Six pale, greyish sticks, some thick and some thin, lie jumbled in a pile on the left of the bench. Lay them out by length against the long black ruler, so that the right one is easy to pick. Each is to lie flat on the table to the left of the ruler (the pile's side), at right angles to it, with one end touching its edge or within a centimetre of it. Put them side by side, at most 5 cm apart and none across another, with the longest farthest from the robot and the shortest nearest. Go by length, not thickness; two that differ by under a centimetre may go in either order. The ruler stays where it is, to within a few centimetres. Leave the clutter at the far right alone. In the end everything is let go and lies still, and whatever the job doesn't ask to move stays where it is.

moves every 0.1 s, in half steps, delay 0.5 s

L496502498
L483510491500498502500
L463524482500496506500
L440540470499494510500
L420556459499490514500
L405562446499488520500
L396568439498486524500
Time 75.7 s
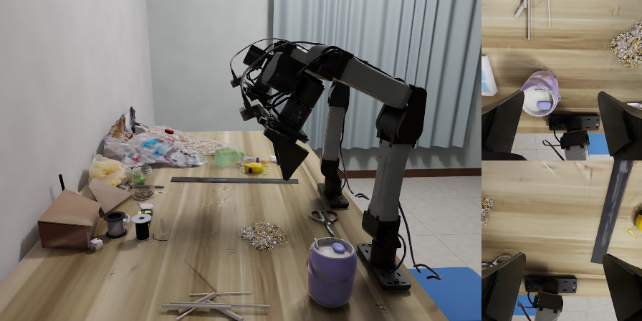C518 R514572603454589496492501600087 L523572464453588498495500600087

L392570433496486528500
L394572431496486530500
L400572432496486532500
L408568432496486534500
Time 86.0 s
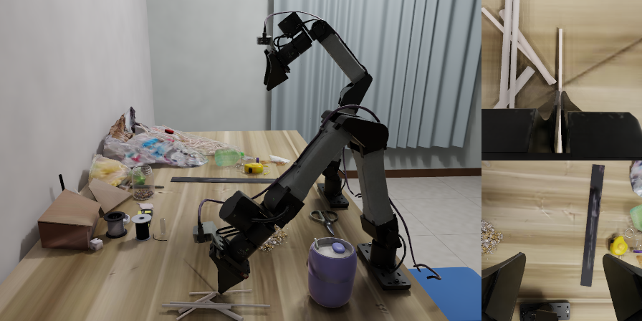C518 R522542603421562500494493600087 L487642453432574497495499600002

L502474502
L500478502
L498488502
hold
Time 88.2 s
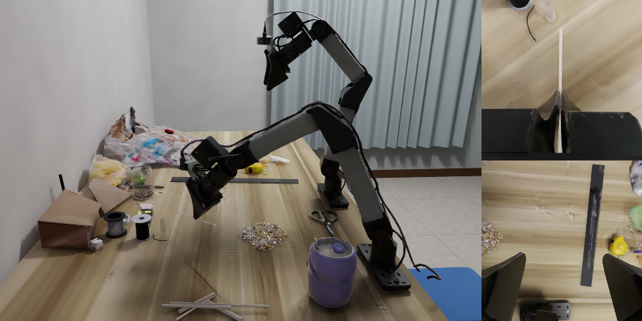C518 R522542603421562500494493600087 L466625520440570539558504582002

L635562681497562486498
L658566664495562484498
L652564636495558484498
L642562627495554488498
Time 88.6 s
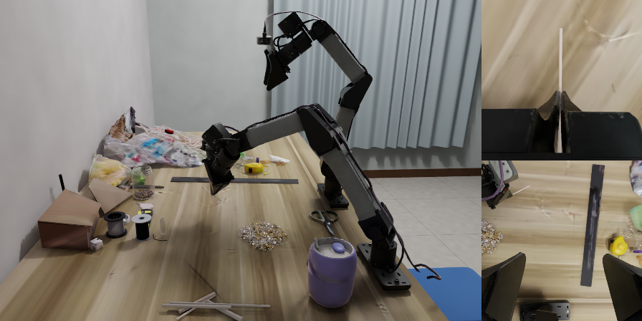C518 R522542603421562500494493600087 L477625564460570559585504552002

L645566609495550488498
L622566574493540486498
L572562531493524486498
L528556506495514488498
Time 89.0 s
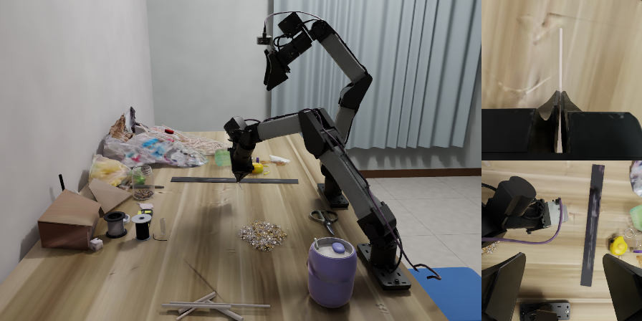C518 R522542603421562500494493600087 L498626597482571569598504521002

L506554492495506488498
L506554494495506488498
L508552495495506488498
L510552497495508488498
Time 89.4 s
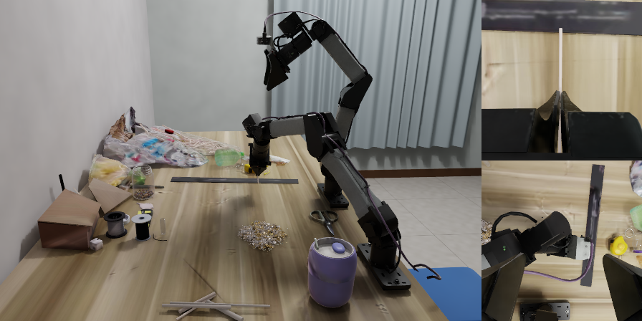C518 R522542603421562500494493600087 L518628615497571571600504499002

L510548497495506490498
L508532497496504494498
L504510498
L502496502
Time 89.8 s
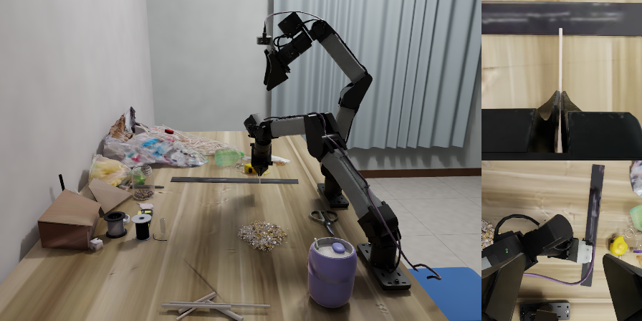C518 R522542603421562500494493600087 L519628615499571570600504498002

L500496502
hold
L500496500
hold
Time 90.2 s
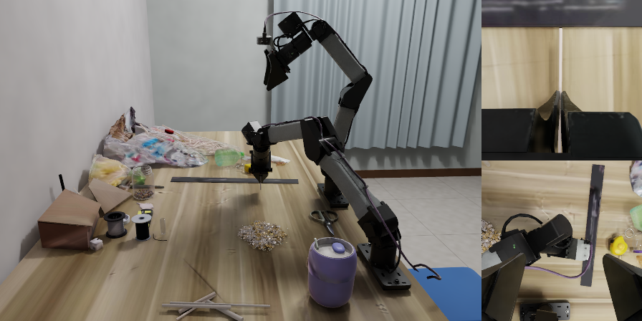C518 R522542603421562500494493600087 L520635614504573568600499496002

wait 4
L498494502
L498492504
L496490504
L496490504
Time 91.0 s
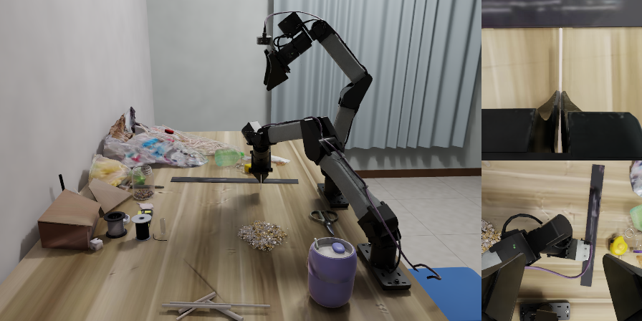C518 R522542603421562500494493600087 L520635614505573568600498495002

L498490504
L498490504
L498492504
L498492502
L498492502
L498492500
L498494500
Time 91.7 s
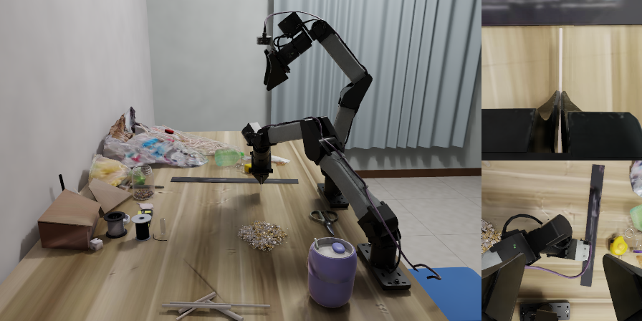C518 R522542603421562500494493600087 L520636614505573568600498495002

L502508504
L506518504
L508528506500498500498
L508528504
L503520508500496500498
L505522508
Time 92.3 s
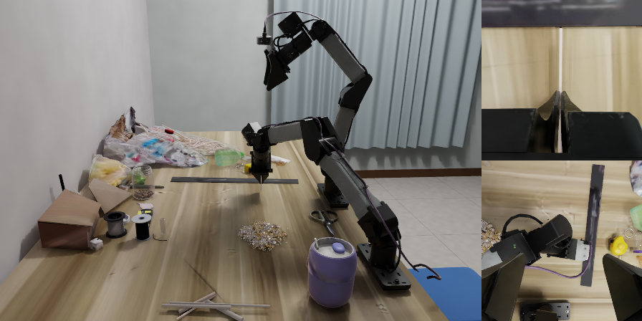C518 R522542603421562500494493600087 L520636614504573568600499495002

L508526506
L508532503
L510536503496496500498
L510530505
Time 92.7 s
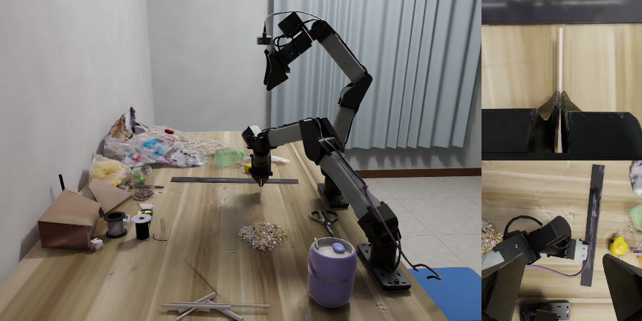C518 R522542603421562500494493600087 L520639614504573569600499495002

L508524504
L508518504
L508518503
L508518501
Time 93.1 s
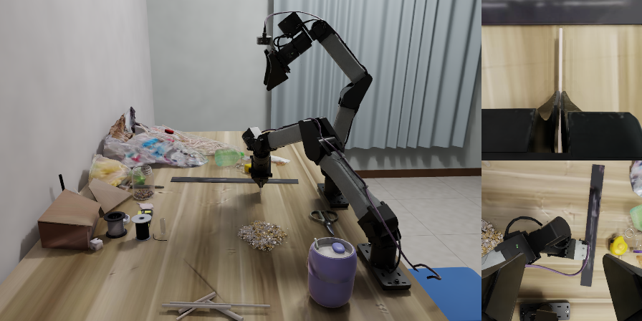C518 R522542603421562500494493600087 L520640615503572570600499496002

L508520501494498498498
L508518501
L506516500
L504516498
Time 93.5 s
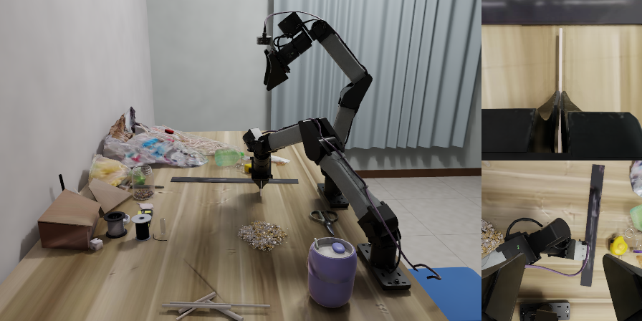C518 R522542603421562500494493600087 L520641615503572570600500496002

L500516496
L500514496
L500514496
L502514496
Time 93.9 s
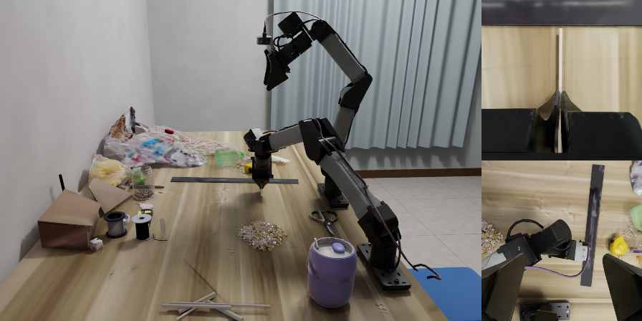C518 R522542603421562500494493600087 L521641616502572569600500497002

L502512494
L502508494
hold
hold
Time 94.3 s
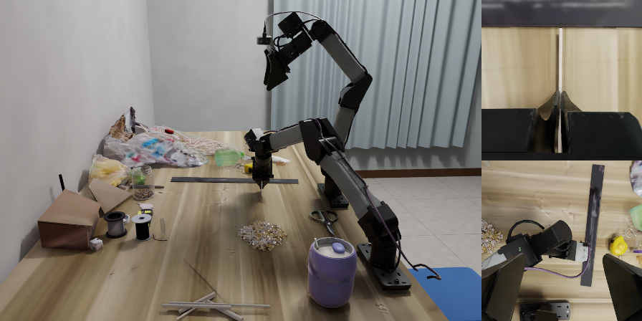C518 R522542603421562500494493600087 L521642616502572569600500497002

hold
L500500498500500500523
L500500498500500500523
L500500498500500500518
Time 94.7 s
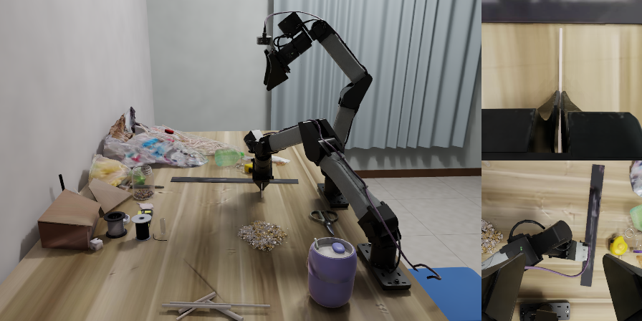C518 R522542603421562500494493600087 L521643615503573568600499497002

hold
hold
hold
hold
L500468496
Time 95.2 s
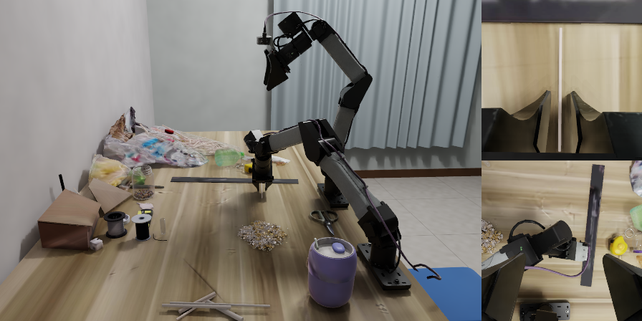C518 R522542603421562500494493600087 L521643615503573568600499497024

L498438494
L499408492
L496380494
L498394498506500502500
L500416496506500502500
L500434494506500502500
L500440498508502504500
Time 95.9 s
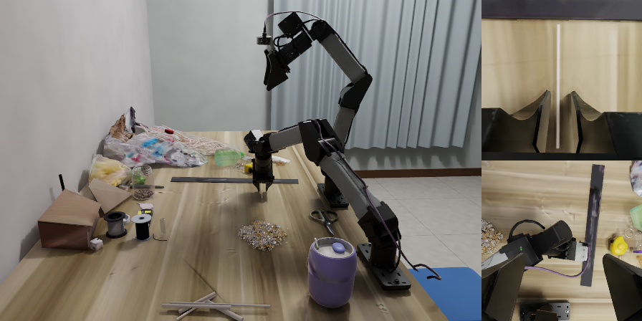C518 R522542603421562500494493600087 L522642614504575567600498497024

L496436502510502505500
L496436504510500507500
L496440504510500505500
L494454506508500504500
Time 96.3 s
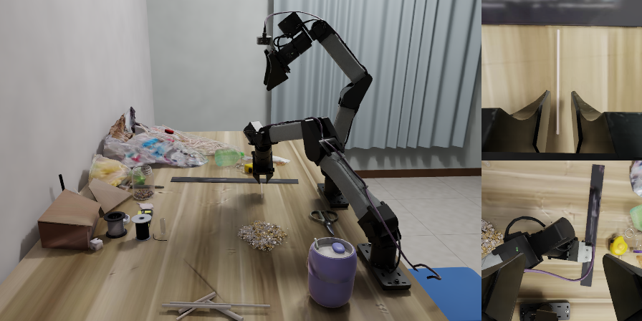C518 R522542603421562500494493600087 L522636614504575566600497497024

L496478504
hold
L500512496
L500512498
